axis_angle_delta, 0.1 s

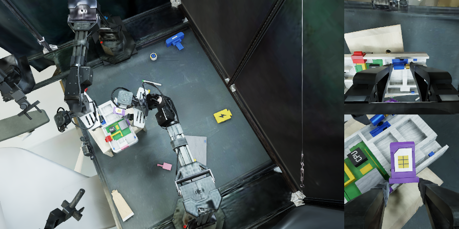R -82 33 186, -63 38 -68, 53 85 -2, 33. L -191 62 182, -1 1 -100, -5 100 1, 30. Camera -40 -298 1037, 13 27 -95, 90 -44 0

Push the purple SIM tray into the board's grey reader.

right position: -0.1 0.0 0.3; rotation: 0.84 0.29 0.46 0.5; gripper: 0.0
left position: -0.1 0.1 -0.3; rotation: 0.50 -0.26 -0.82 0.6; gripper: 0.0
